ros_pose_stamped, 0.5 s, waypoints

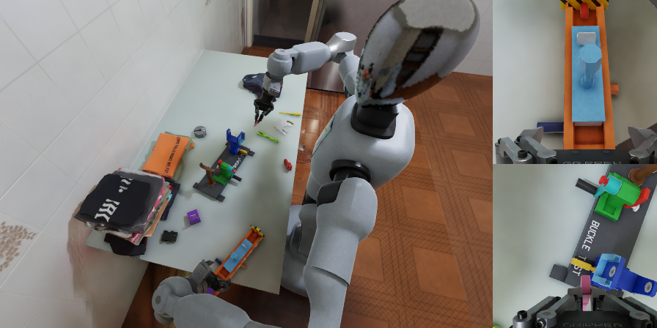R 381 -199 260, 22 20 -95, 93 26 27, 9. L 282 424 82, -16 -48 -86, -95 31 0, 89. Camera 134 540 1041, 21 -53 -82, -93 -38 0
right_pose: {position: {x: 0.3808, y: -0.1985, z: 0.2596}, orientation: {x: 0.591, y: 0.793, z: 0.149, w: 0.027}}
right_gripper: {position: 0.0088}
left_pose: {position: {x: 0.2823, y: 0.4241, z: 0.0819}, orientation: {x: 0.566, y: -0.781, z: 0.155, w: 0.214}}
left_gripper: {position: 0.0887}

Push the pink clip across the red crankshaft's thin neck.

right_pose: {position: {x: 0.4077, y: -0.0533, z: 0.2345}, orientation: {x: 0.665, y: 0.708, z: 0.208, w: -0.116}}
right_gripper: {position: 0.0000}
left_pose: {position: {x: 0.2824, y: 0.4241, z: 0.0820}, orientation: {x: 0.566, y: -0.781, z: 0.156, w: 0.214}}
left_gripper: {position: 0.0899}
